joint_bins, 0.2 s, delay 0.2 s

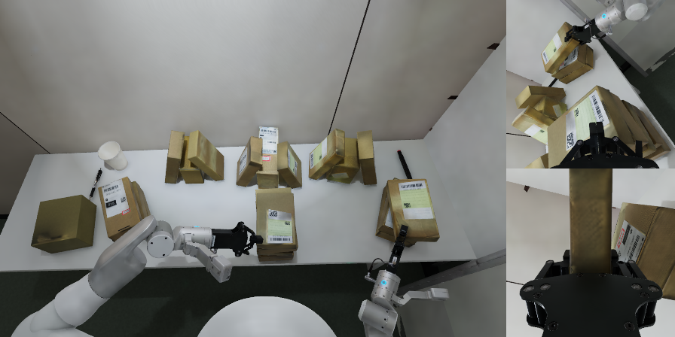R joints -38 17 6 -128 93 -32 -5, 378 -413 157, 89 -45 4, -7 -21 -97, 40. L joints -50 66 49 -125 -30 0 -47, 325 21 262, 11 -91 -41, -74 20 -65, 0. Camera 105 -3 1030, 50 5 -87, 2 -100 -4

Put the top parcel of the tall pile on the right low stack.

154 117 119 133 106 116 96 0 128 128 128 128 128 128 128 0
